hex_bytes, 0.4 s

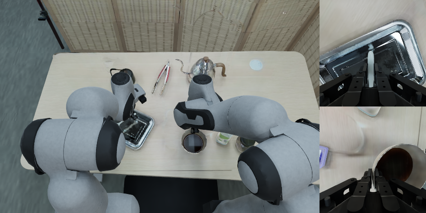R 154 1045 400, 1 97 -22, -1 -22 -97, 5. L -152 1067 482, -1 100 -1, 61 0 -79, 11. Camera 1140, 0 89 45, 100 0 0

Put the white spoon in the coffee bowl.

800800800800800800FEA8047FE8067FB7FB7F9FFF
